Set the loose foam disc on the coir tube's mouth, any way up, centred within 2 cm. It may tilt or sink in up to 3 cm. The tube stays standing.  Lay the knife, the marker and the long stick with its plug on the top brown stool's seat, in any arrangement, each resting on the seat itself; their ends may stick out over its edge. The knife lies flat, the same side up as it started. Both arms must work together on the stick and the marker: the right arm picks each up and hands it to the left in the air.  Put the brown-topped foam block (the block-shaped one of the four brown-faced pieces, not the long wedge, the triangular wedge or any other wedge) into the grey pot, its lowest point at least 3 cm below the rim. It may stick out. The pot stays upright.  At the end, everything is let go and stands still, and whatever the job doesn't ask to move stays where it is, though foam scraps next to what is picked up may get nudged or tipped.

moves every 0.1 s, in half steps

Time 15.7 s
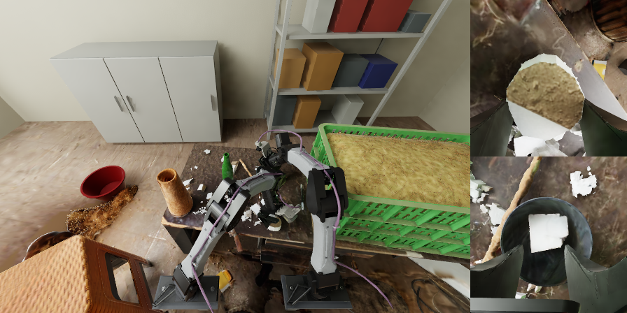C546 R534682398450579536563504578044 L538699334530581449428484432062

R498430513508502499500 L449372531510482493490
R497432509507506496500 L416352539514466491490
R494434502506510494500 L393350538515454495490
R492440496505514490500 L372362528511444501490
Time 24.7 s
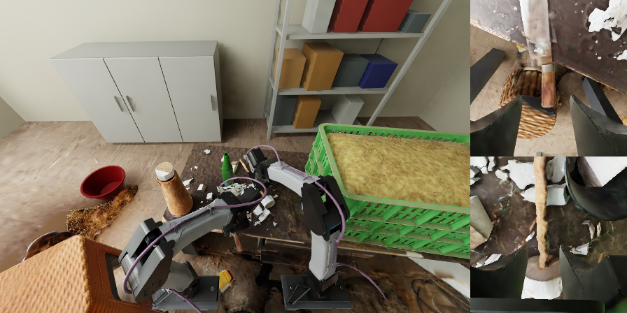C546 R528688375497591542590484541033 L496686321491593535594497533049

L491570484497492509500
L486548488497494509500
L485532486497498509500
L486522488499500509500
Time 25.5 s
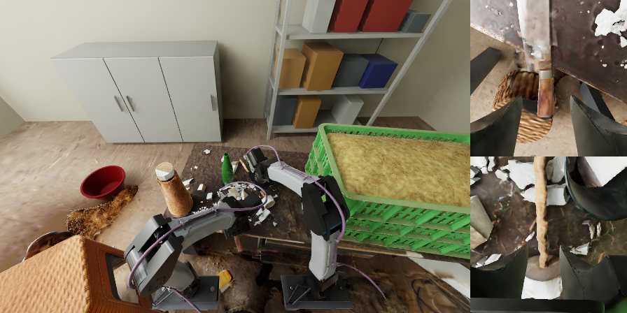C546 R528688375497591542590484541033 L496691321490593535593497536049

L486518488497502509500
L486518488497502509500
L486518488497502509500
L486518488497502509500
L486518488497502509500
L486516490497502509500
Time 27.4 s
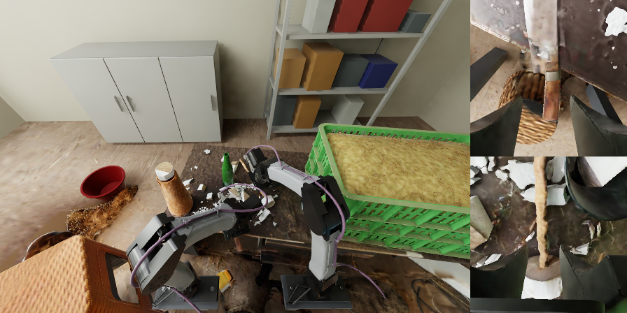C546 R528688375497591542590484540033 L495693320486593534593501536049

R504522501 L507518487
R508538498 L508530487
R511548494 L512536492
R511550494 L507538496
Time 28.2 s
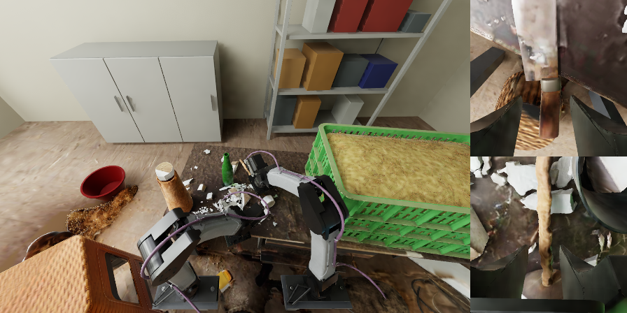C546 R528695375496589545590484540024 L496703318485593533593502536040

R509532495492500496468 L500506500502500499460
R510526497494500495486 L503502501502500499470
R510524497495498497488 L503500501501500497481
R510526497494498495488 L503500501501500497481
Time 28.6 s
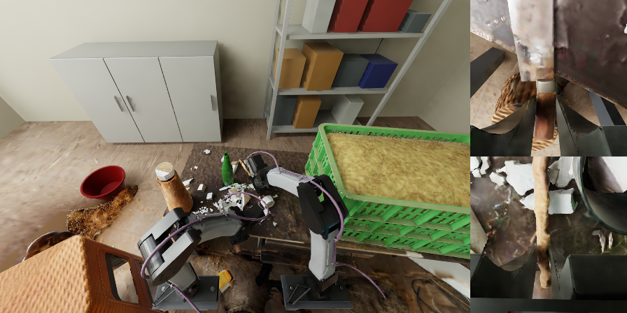C546 R528696375496590544590484540014 L496704318485593533593502536021

R510526497494500495488 L503500501501500497481
R507514496495500497490 L510496484
R505502494495500497490 L517492467
R499478492495500497490 L524470450
R494452489495498497490 L526448443499494496490
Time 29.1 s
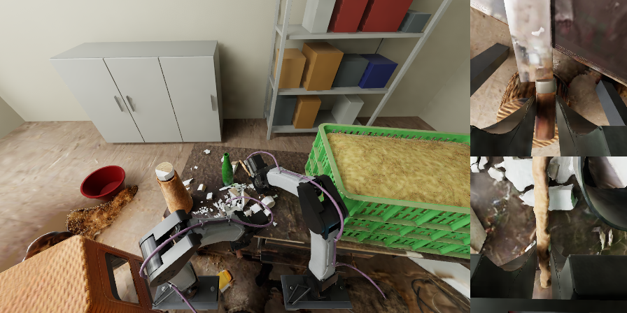C546 R529695374498591542590484541014 L496703311482593531594507533020

R486418490 L507420464501480489490
R477390493504500507490 L499400490502468480490
R470376493508504518490 L465400509501452477490
R468374491510508531490 L435412519497442478490
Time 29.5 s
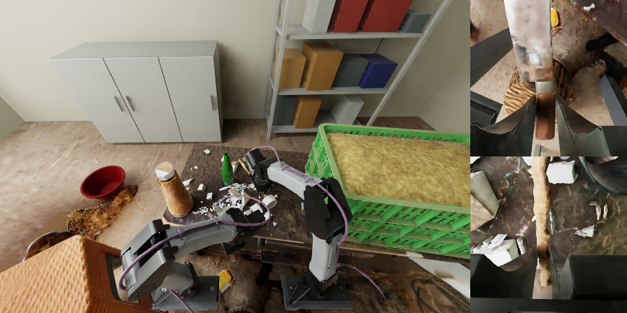C546 R528683369498593538590485541014 L489691305477594525587509548020

R466388477506510544490 L407422519495436483490
R462400466500510554490 L401426519493438485490
R462406460498510561490 L395424519498440488490
R468412453495510564490 L388424519501444491490
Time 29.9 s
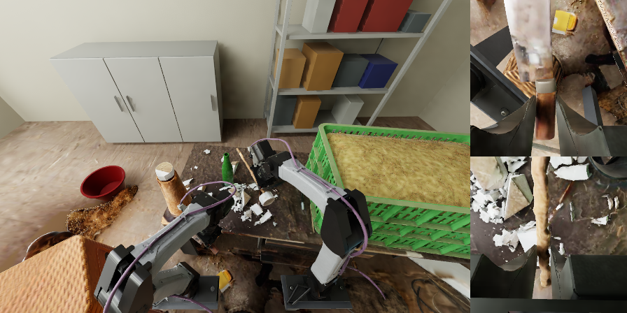C546 R523667364478588542593505537014 L468681306471596508560512579020

R469418449491510566490 L378422513505446494490
R463420451492508568490 L371424509506450500490
R456418453492506568490 L363424499508454504490
R453416452490502568490 L358424490507458508490
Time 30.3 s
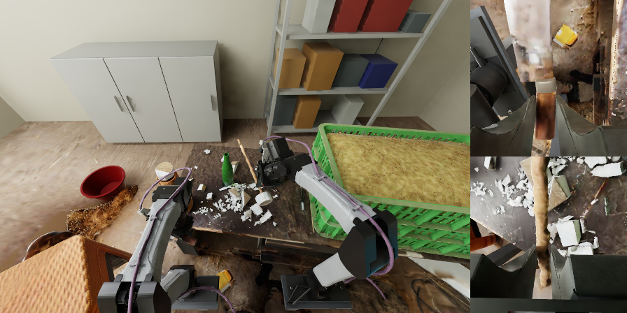C546 R519654358454577544588534532014 L446672306471596496525512596020

R448418454486498567490 L354426475506462513490
R445422452483496566490 L353426465505464515490
R437430453479492565490 L353434448500466515490
R434436452474488563490 L356438437497468511490
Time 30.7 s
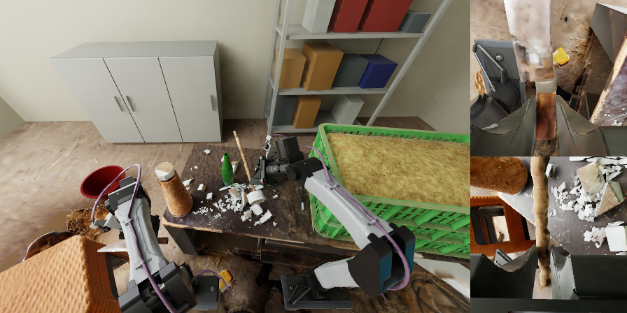C546 R511643353432560541573561531014 L423663299469594488494511599020

R430444453469482560490 L359446427497470511490
R428450452464478560490 L359450421499472511490
R424452453463472556490 L365458411501474510490
R422458451460466553490 L368464408503476510490
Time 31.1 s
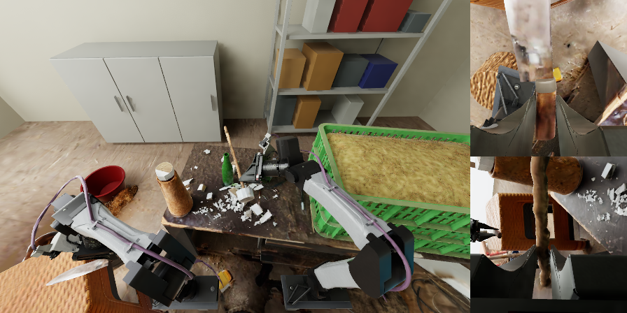C546 R500633350414540530549582530014 L400658285470593479468511594020

R420464454460462546490 L374472406507480508490
R425474457457460543490 L374476406509482508490
R439480461460462534490 L378484406513484508490
R455484464464466526490 L381490410514486510490
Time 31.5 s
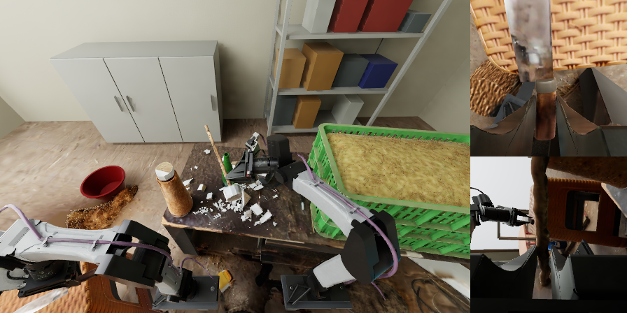C546 R488627346403522511524593526014 L380658268473593477452507587020

R474494472471476515490 L405506432513490508490
R488498481480484509490 L425520450511496509490
R496506487486488502490 L455526477509502508490
R497510490490492501490 L474524489507504508490
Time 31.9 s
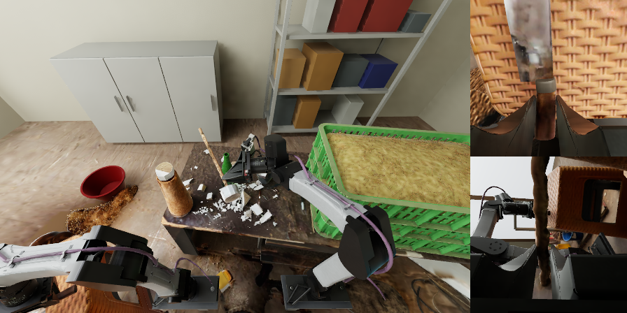C546 R486626344402518505518596520014 L368664260471593479447503585020

R496510493494492500490 L491514499506504505490
R496510495494492500490 L500506500
R498510494494492502490 L497494497
R498510494494494502490 L497494497
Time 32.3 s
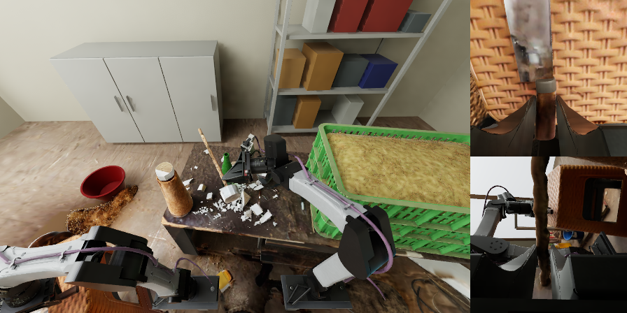C546 R486625344402518504518596520014 L369666260472594480447502585020

R497512497494494500490 L496494495
R499512496494494500490 L497494497
R499512496496494499490 L494492495
R499512496496494499490 L495492497
R499512496496494499490 L495492497
R499512496494494500490 L495492497
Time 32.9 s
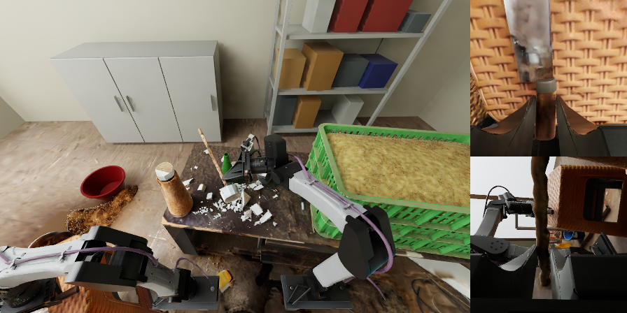C546 R486626344402517504518596520014 L369666260472594480447502585020

R499512496496494499490 L495492497
R499510496496494499490 L495492497
R499510496496494499490 L495492497
R499510498496496499490 L497492497
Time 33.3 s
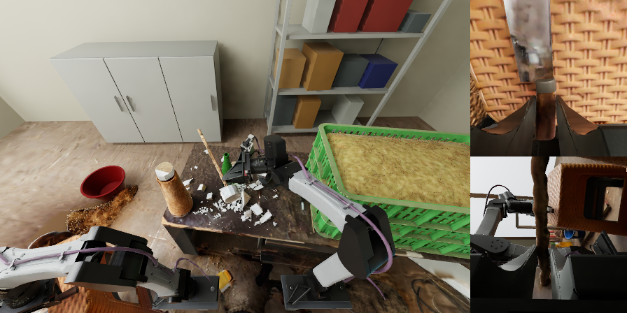C546 R486626343402517503518597519014 L368666260471594481448501585020

R497510499 L497492497
R497508499 L497492499
R499510498 L497492499
R499510498 L497492499
R497510499 L497492499
R499510498 L497492499
R499510498 L497492499
R497510499 L497492499
R497510499 L498492501
R499510498 L498492501
R499510498 L498492501
R499510498 L498500501
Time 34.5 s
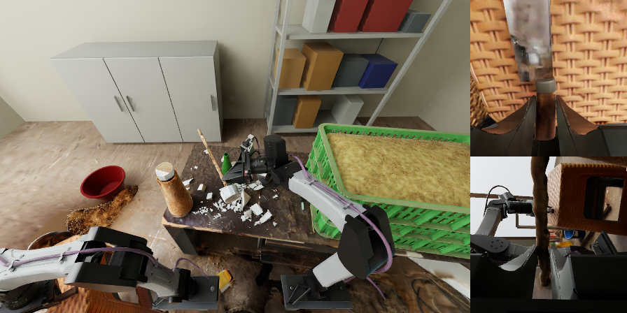C546 R486626343402517503518597519014 L368666260471594482448500585020

R497510499 L498506501
R497508499 L501512502
R499508498 L507512502
R499506498 L507512502
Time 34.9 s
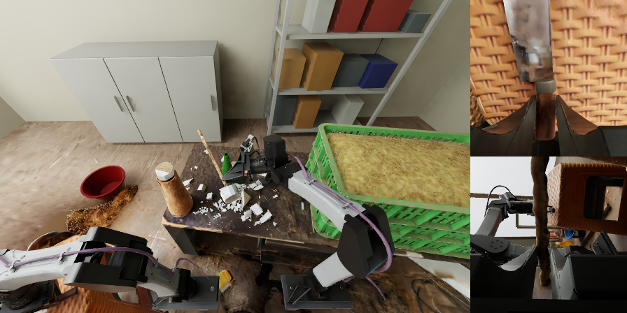C546 R486626343402517503518597519014 L367668260470594482448500585020

R499506496 L507514502
R499506498 L507518502
R499506498 L507512502
R499506498 L507510502
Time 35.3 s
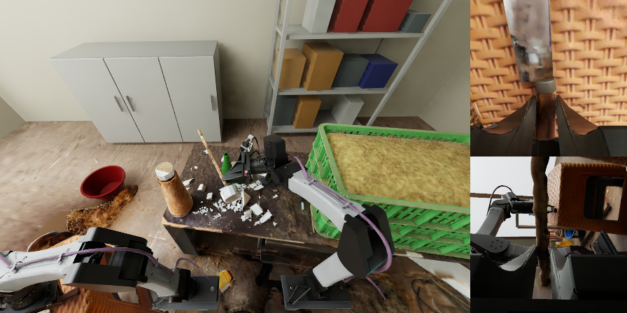C546 R486626343402517503518597519014 L367670260470594482448500585020

R499506498 L507514502
R499506498 L507518502
R499506498 L509518501
R499504498 L500500500500500500490
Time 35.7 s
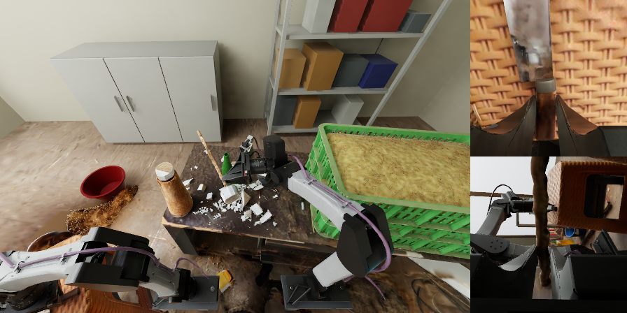C546 R486627343402517502517597518014 L367670260468593482448499586020

hold
hold
hold
L500500500500500500523
L500500500500500500523
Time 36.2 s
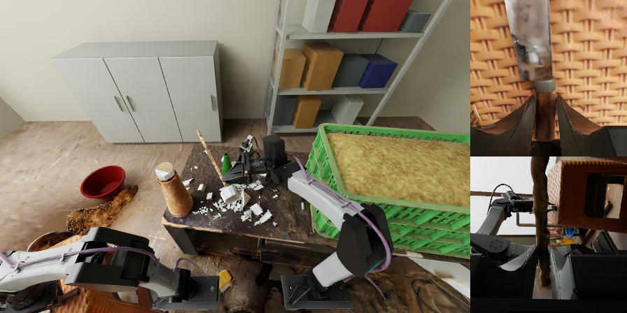C546 R486627343402517501517597518014 L367670260468593482448499586032

L500500500500500500520
hold
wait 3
L500478500499500503500
L500456500
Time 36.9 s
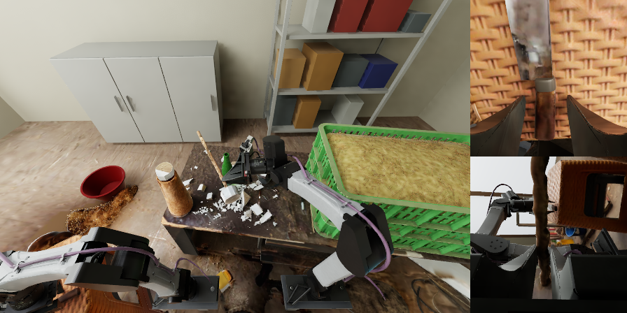C546 R486627343402518501518597518014 L368669260469593482448500586042

L511422515498506507500
L517398533496512514500
L548402565502522514500
L568410596506534513500
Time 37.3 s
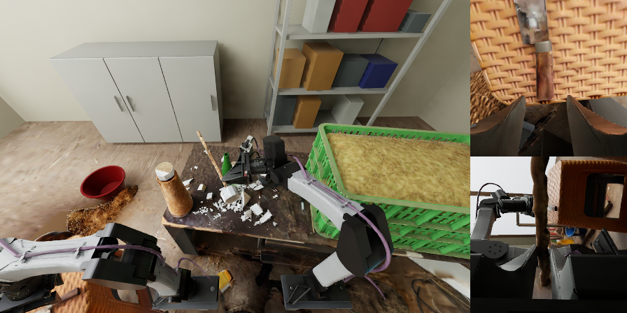C546 R486627343402518501518597518014 L374657265466593484454498589042

L588426613513542507500
L599444622518546503500
L608458621520548498500
L615466623523548495500
